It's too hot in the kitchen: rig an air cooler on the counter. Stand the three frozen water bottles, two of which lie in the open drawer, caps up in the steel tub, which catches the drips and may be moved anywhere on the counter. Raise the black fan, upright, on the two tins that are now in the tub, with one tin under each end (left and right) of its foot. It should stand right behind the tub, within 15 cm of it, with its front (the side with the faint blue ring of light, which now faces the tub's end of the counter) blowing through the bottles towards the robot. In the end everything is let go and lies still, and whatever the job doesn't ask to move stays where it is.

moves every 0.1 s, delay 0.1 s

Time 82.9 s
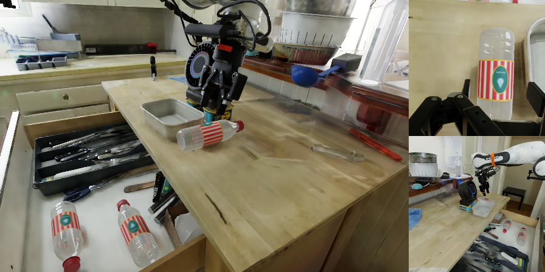C528 R504553387473594477445504584070e414482357

R505518501520499512500
R506520503521499512500
R504524507517499510500
R502527511513499507500
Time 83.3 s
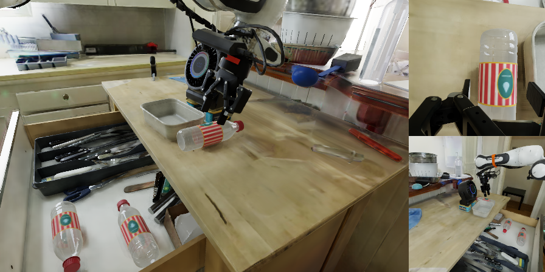C528 R504558385463592489446488583070e418486353

R501521513509499505500
R499519515507499503500
R499516515506499502500
R499514513506499502500
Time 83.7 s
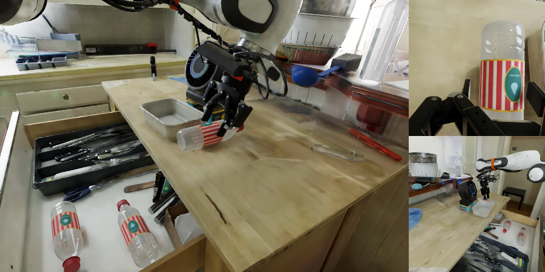C528 R504565386459591493447482583070e422492352

R500513512505499501500
R501513512505499501500
R502513512505499501500
R503513512505499500500
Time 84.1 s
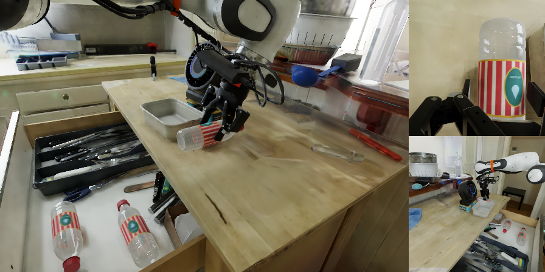C528 R503568387457590493447481582070e422493352

R503512511505499500500
R503511511505500500500
R504508510506500500500
R505505510506500499500
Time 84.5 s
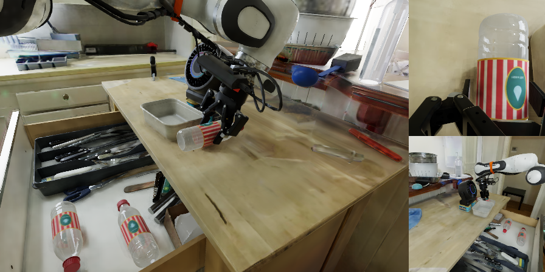C528 R502571387456590492446481582070e423495353

R505504510506500499500
R505503510506500499500
R504502509506500499500
R504502507505500499500
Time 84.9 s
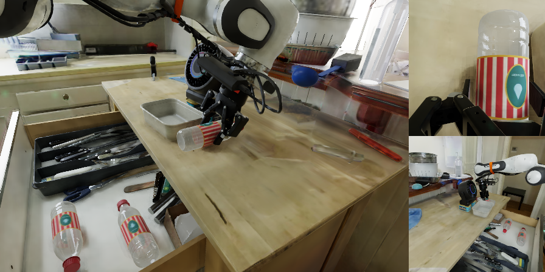C528 R503572388457590494446480582070e423495353

R502502504504500500500
R501502502
hold
hold
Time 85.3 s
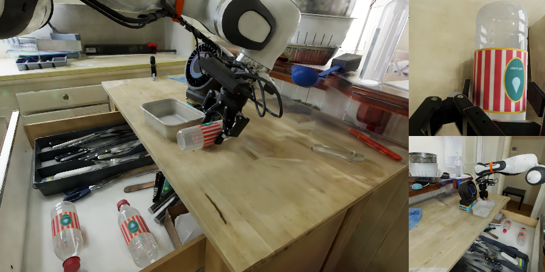C528 R504572389457590497446477581070e423495352

hold
hold
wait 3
R500499499499500500460
R500499499499500500460
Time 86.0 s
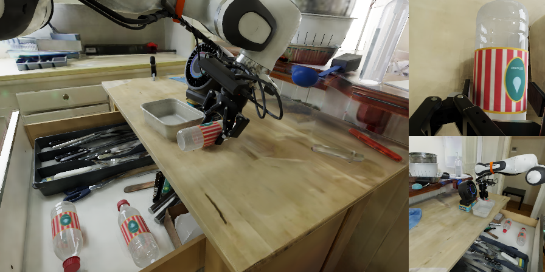C528 R504572390457590498446476581068e423495352

R499499499499500500460
R499499499499500500460
R499499499499500500460
R499499499499500500460
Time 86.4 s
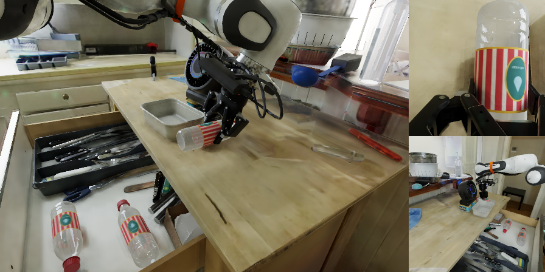C528 R504572390457590498446476581058e423495352

R498489495
R496479492
R494461486498503497490
R491442481497506495490
R487436482495511489490
R482438485494514485490
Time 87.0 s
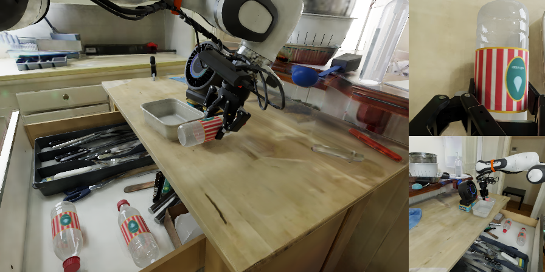C528 R505566388460592498448479583058e421491351

R477448490492515481490
R471459493491515480490
R467469495490514478490
R466475495491514477490
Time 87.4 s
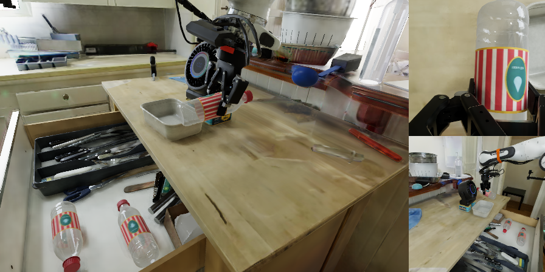C528 R506551389477597498457492590058e410472350

R466479495491513477490
R467480495491512476490
R469481496492511476490
R470482498492511475490
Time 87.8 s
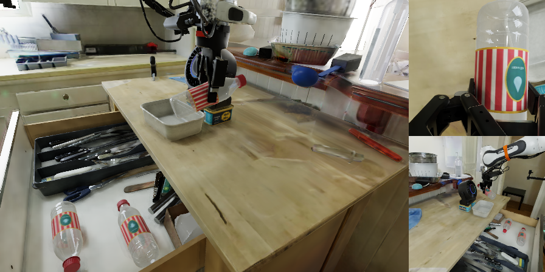C528 R501546392499600491469509595058e395459349

R471483500493511474490
R473484501494511474490
R474485503496510474490
R475485504497510474490
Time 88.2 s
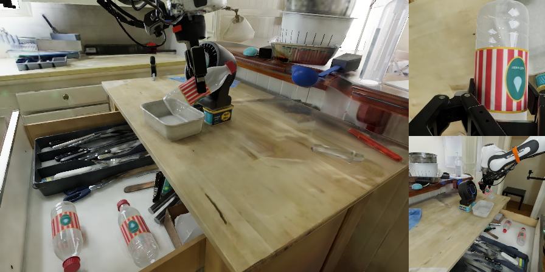C528 R497543395522596482484522596058e383452347

R477485505499509473490
R477486506500509473490
R478487507501508473490
R478487509503507473490
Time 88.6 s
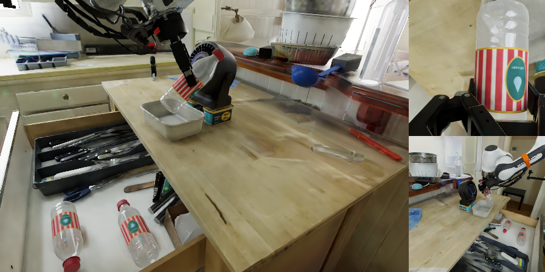C528 R493540399544586475501527596058e375448345

R479488511504505473490
R479488512506504473490
R479489513507502473490
R479489514508500473490
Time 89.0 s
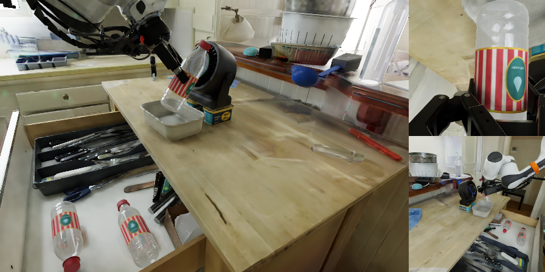C528 R490539404563572473515523596058e371447344

R481490513508497475490
R482491511508495477490
R484491508507495481490
R486491506506494484490
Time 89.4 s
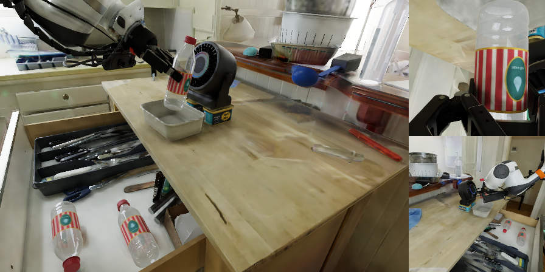C528 R487539410580556477519512597058e369446344

R487490505505494486490
R487490504504493487490
R487490503503494488490
R487490501502494489490
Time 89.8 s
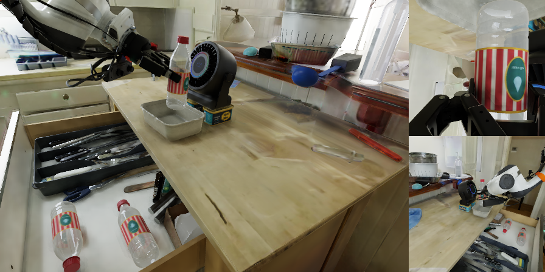C528 R486539413587546484516504599058e368446344

R488489501502494490490
R489488498501495492490
R490488496500497494490
R490488495500498495490
